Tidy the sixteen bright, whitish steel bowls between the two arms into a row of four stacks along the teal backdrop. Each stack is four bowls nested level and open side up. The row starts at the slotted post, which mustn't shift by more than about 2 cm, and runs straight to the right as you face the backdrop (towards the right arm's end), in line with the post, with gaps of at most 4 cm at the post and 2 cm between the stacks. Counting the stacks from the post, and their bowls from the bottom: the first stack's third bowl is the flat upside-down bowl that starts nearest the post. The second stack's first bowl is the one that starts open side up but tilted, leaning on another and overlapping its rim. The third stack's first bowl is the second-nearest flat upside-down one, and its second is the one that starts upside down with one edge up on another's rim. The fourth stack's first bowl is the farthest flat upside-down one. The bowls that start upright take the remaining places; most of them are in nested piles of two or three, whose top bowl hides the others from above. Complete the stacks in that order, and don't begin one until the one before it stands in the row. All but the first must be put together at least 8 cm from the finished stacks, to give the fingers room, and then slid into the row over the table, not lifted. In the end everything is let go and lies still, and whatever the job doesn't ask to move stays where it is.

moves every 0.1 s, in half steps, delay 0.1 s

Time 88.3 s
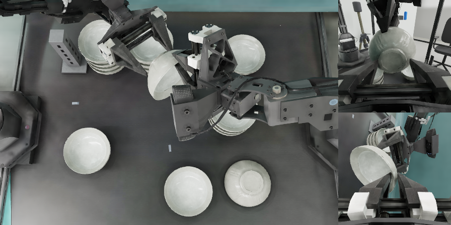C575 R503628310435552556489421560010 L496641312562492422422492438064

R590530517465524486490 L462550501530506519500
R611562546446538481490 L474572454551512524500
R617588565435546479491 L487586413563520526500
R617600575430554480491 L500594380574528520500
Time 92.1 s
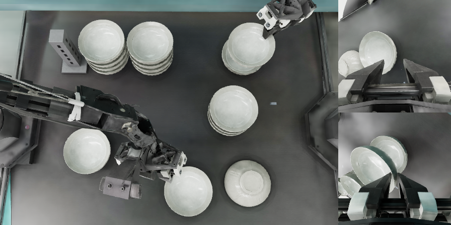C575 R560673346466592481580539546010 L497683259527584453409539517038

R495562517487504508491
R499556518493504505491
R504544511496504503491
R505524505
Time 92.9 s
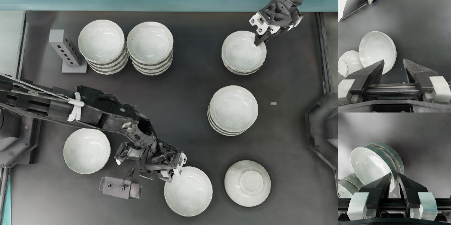C575 R558685347462588473577546543010 L496684259527584453409539517038

R509502503
R507502503500502500518
R504502501500502500518 L502496500
R507488505500500500514
R512476508
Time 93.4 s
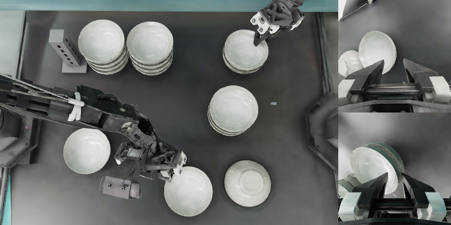C575 R558685348461588473578547542025 L496684259527584453409539517038

R517440507504498499500
R518406509511498502500
R494402463517490503500
R470414418521480502500
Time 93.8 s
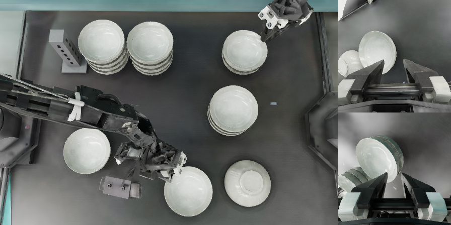C575 R562677347462589474577546544026 L496684259527584453409539517038

R448450373514468500500
R438478352510462496500
R446496363505464493500
R453502380505466493500
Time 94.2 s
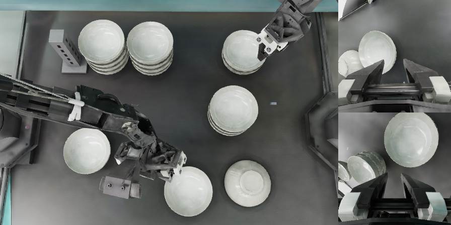C575 R554669327467591475568541560026 L496684259527584453409539517038

R467504416503474495511
R478502443502482498511
R487500474502492500507
R494498487
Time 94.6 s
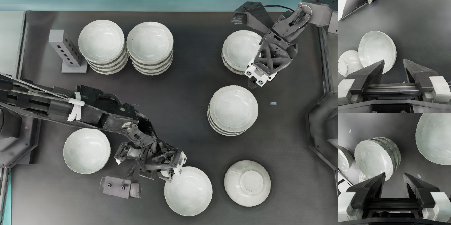C575 R549669313474592471560539570036 L496684259527584453409539517038

R497498494
R499498494
R497498496
R497498496
R495498497
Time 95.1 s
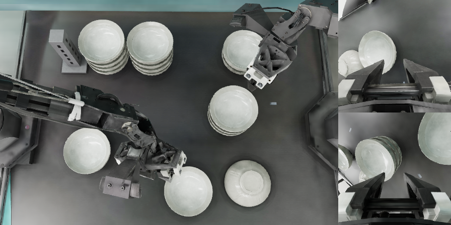C575 R549670312474592472559538571037 L496684259527584453409538517038

hold
hold
hold
hold
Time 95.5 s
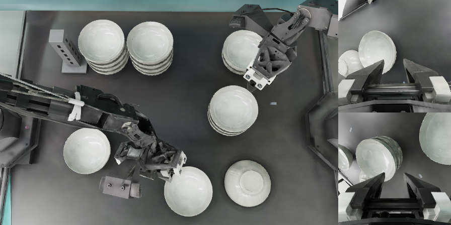C575 R549669312474592472559538571037 L496684259527584453409538517038

R496508499
R495516497
R490538490498500500500
R487554482
R491552481
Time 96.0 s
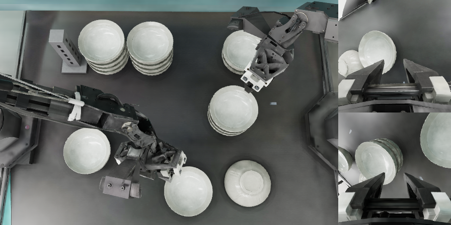C575 R547672311473592473559538571037 L496684259527584453409538517038

R493542485
R499526492
R501516494
R503508495
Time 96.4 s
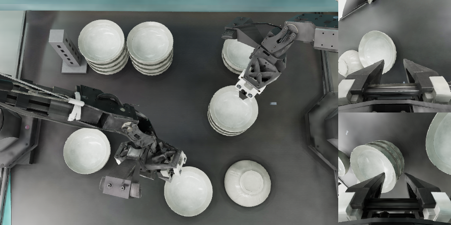C575 R546678309473592472559539571037 L496684259527584453409538517038

R503508495
R503508495
R504508497
R502506498498500500462
R502504498500500500462
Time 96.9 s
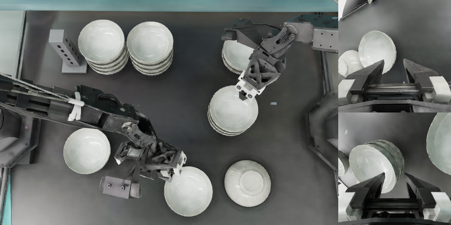C575 R546679309473592472559539571030 L496684259527584453409538517038

R502488500500500500477
R502472502500500500491
R503434506500502502491
R499400516503506504491
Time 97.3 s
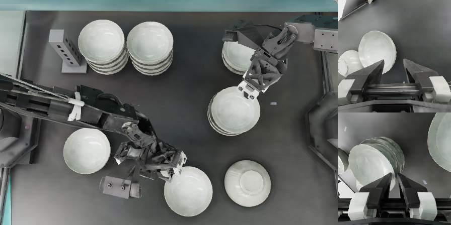C575 R547677308475592470559539571009 L496684259527584453409538517038

R513396565508520511491
R532410612511532516491
R546452648508542511491
R550484658505544505491
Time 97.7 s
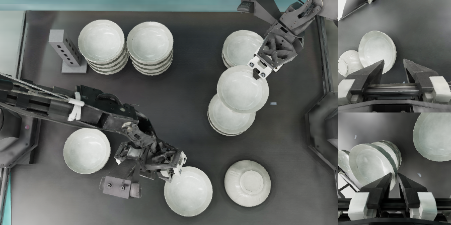C575 R550663319468591476565540565009 L496684259527584453409538517038

R545512642498536502491
R540526625494528499491
R528522591496518499491
R517514562496512501491
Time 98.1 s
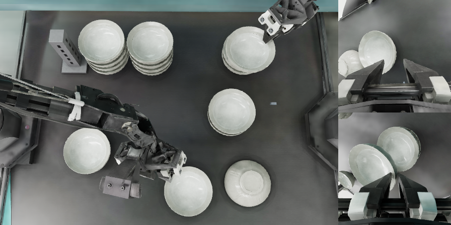C575 R558666341464591481577541550009 L496684259527584453409539517038

R506500535500506502491
R502494522503504504491
R498490513
R498488514
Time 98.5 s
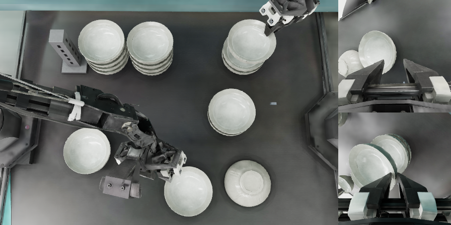C575 R559668346464591481578541547009 L496684259527584453409539517038

R500490512
R498490513
R500492510
R499494506
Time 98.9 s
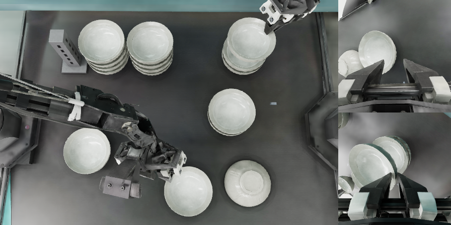C575 R559668347463591481578541547009 L496684259527584453409539517038

R499496504
hold
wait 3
R500510500 L503508493
R500520502 L507516491
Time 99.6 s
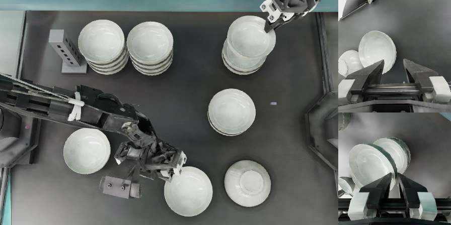C575 R559667347462591482578542547009 L497684259527584453409539517038

R502546498498500500491 L511536480
R503568495 L511556470
R505566493494502499491 L509552470
R505554491 L505540473
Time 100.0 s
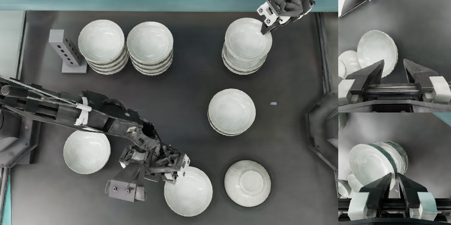C575 R558673349461591484577542547009 L499688258528584454409539516038

R504534489 L503526483
R504522487 L500516490
R506514489 L496512490
R506512489 L495510493
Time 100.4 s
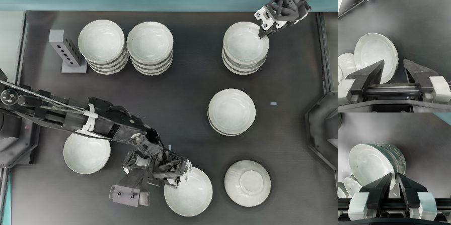C575 R558677349460590484578542546009 L500691256528584453409539516038

R504512489 L495510493
R505510491 L495508493
R503504493498498498518 L499504496500500502461
R502502498500498500518 L498504498500500502461
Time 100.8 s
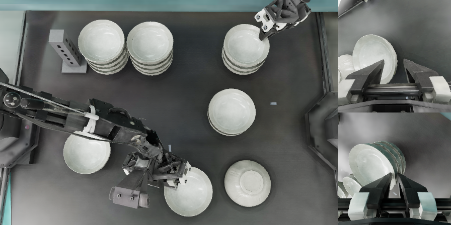C575 R559679348461590482578543546010 L500692255527584453409539517031

R508488501500500500514 L500486498500500500476
R513474504 L500470500500500502490
R529440515513486504500 L509432517500492500490
R543408525528472507500 L520398535500486500490
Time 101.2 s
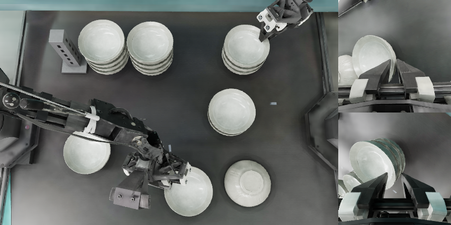C575 R560678347461590481578543546025 L499692255526585454409537517010

R550394532547452512500 L549378573501470496491
R554396533559438512500 L568378610501456496491
R552404532565432509500 L578388637503446495491
R550410528566432505500 L582396644506444497491
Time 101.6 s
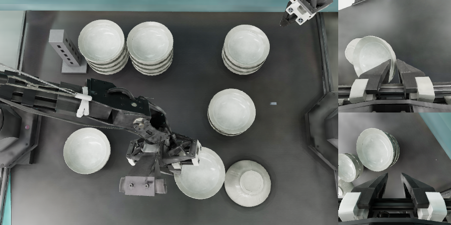C575 R570662351459591492554531578025 L506675266532586459406534499010

R550414528567432501500 L583408648506442497491
R548416528568434496500 L585424652506440499491
R550416528567434490539 L586452656505438503491
R550416528566434484539 L587464660505436503491
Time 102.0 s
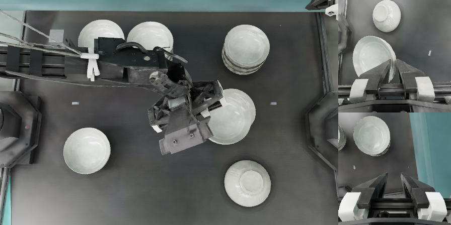C575 R579649355458590510512494599032 L520662290543587475412534467010

R545422525560442482525 L587476662507432503491
R541428523551448481506 L587480664506432501491
R530446519538464485500 L579488651507436495491
R521460515525478490500 L571490640507442493491
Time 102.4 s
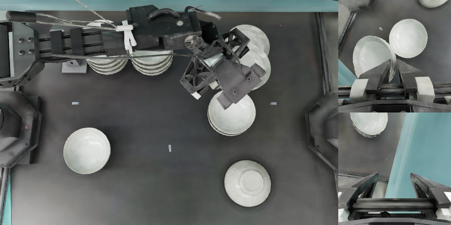C575 R587638358460588526473462588063 L535660315546589494431531435010

R510474510513490496500 L551486605507458491491
R503484508506496499500 L533484573505472491491
R501490508 L517478542505484491491
R499490508 L508476525503492493491
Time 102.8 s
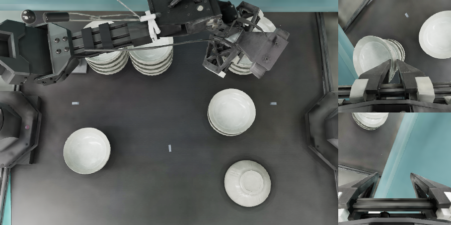C575 R589636359461587529464457583063 L543662330547588507448534421010

R499490508 L503474518503496495491
R497490507 L501476516503496495491
R499494506 L501478516503496495491
R499498504 L500476514503496493491
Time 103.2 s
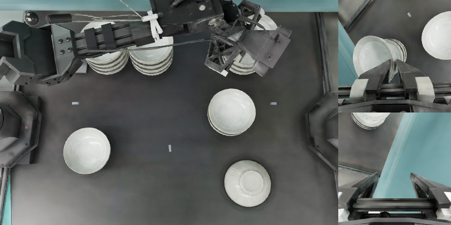C575 R589635359461587530464456582063 L543661331547588508449534421010

L500480514
L500480510
L497482507
L498484502
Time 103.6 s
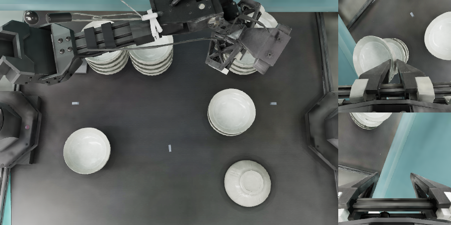C575 R589635360461587530464456582063 L544661332548587509451536421010

L498484500
L500490498
L498496500
hold
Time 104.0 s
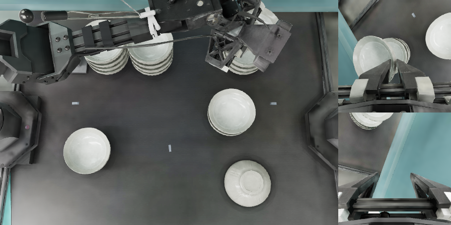C575 R589635360461587530465456582063 L544659332549586510452537421010

hold
hold
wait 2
R495510495498502502500 L500516500
R490522492497502505500 L500528498502500500491
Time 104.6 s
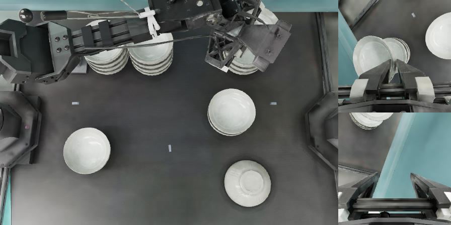C575 R589635360461587530465455582063 L543659332549586510452537421010

R480556481490506512500 L500558498506500499491
R469584471483506517500 L501580496508500497491
R457614461475510523500 L501578494
R447634454470512526500 L503560491
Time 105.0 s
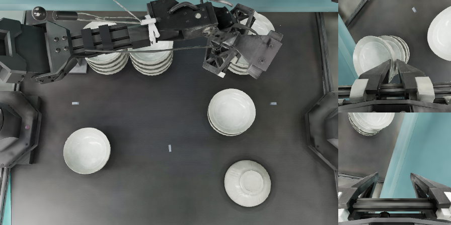C575 R586643358455585527473458586063 L543669334550586513453539421009

R442646449465514522500 L502532489
R442648447463516519500 L502516487
R442648447459516511500 L502512487
R444646445458516505500 L502508489
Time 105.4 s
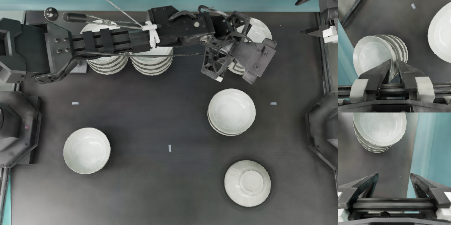C575 R577667351447583516487473596063 L543674334551585514453540421009

R450632448462512501500 L503506491
R459616450467510496500 L502506489
R473586460477506494500 L502504489500502500518
R482560467485502495500 L501506492500502500518
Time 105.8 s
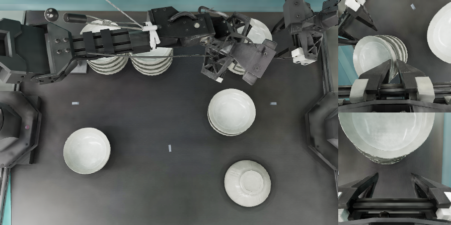C575 R569688345447585504497494600063 L543674333551585514453540422011

R492532475491500497500 L495498495500502500514
R498516478496498499500 L489488494
R501508480498494498500 L479462494
R501508480498494498500 L468444491
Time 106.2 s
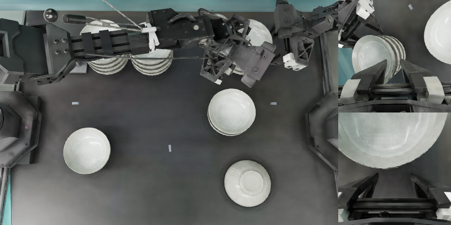C575 R567692344448586502500498600063 L542674332550585513452540422026

R501506480498494498500 L470448493
R501506480498494498500 L477460496
R501504484 L487482496
R500502490 L493494497
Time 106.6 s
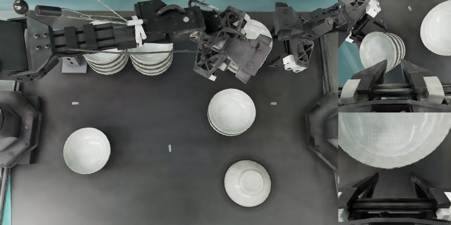C575 R567693342449586500499499600063 L538665331551585513453541422026

R499500496
L497502496
hold
hold
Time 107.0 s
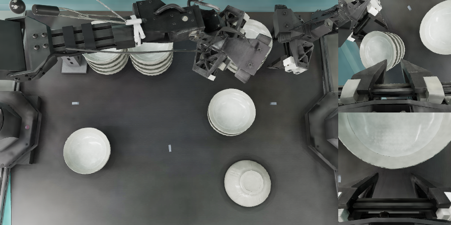C575 R567694342449586500497499600063 L538665331551585513453541422026

hold
hold
R498498500 L497494494492496499511
R494500499 L494492491484492499511
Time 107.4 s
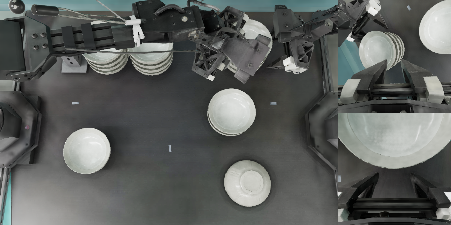C575 R567693342449586500497499600063 L537665331551585513452540422028

R484500499 L485480482465484498506
R473498499 L476472480447474497500
R456498502 L467460475429466498500
R442498504 L460456479417464500500
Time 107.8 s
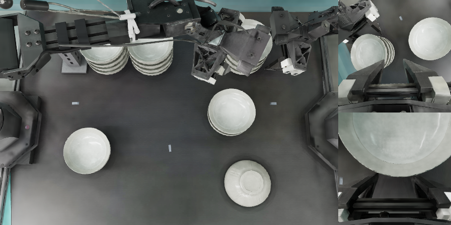C575 R565693340449586499496499600063 L535661324552586497460521411036

R432498506 L457454473411464501500
R428498506 L460452470409466504500
R426498505 L462452466408468506500
R424498507 L461452464406472508500
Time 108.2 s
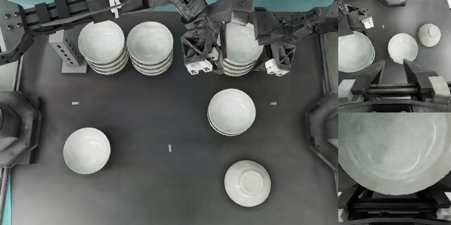C575 R555693340450586499496499600063 L528653317555576465480471406036

R424498505 L462452466404474510500
R424496505 L462454468404478510500
R424496507 L464454468404480510500
R426496507 L464452470405482512500
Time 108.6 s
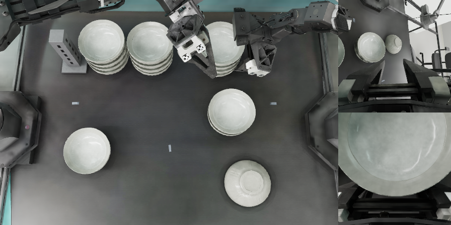C575 R544694340450586499497500600064 L523646310558555440495429430036

R434496505 L467456473411486511500
R443494508 L472460478419488510500
R459496507 L478472490441492508500
R467496510 L485482496460494505500
